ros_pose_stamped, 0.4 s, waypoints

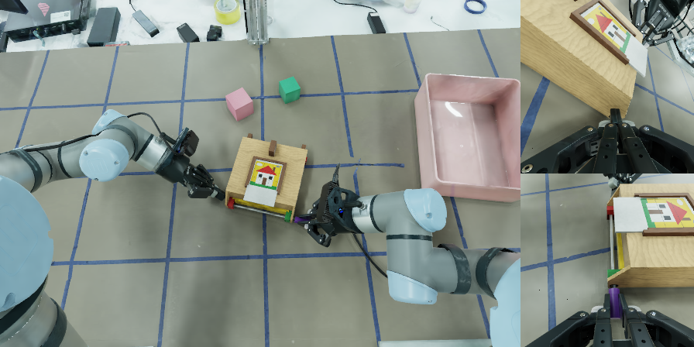R 396 -102 21, 17 63 -76, 96 -27 0, 15. L 466 106 34, -35 -74 -57, -81 -6 58, 0. Camera 177 -20 801, 41 3 -91, -2 -100 -4
right_pose: {position: {x: 0.3961, y: -0.1023, z: 0.0212}, orientation: {x: -0.746, y: -0.569, z: -0.276, w: 0.210}}
right_gripper: {position: 0.0145}
left_pose: {position: {x: 0.4661, y: 0.1063, z: 0.0342}, orientation: {x: 0.725, y: -0.511, z: 0.079, w: 0.455}}
left_gripper: {position: 0.0004}

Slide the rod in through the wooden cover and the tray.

right_pose: {position: {x: 0.3988, y: -0.0970, z: 0.0212}, orientation: {x: -0.746, y: -0.569, z: -0.277, w: 0.209}}
right_gripper: {position: 0.0000}
left_pose: {position: {x: 0.4663, y: 0.1064, z: 0.0343}, orientation: {x: 0.725, y: -0.511, z: 0.079, w: 0.456}}
left_gripper: {position: 0.0000}
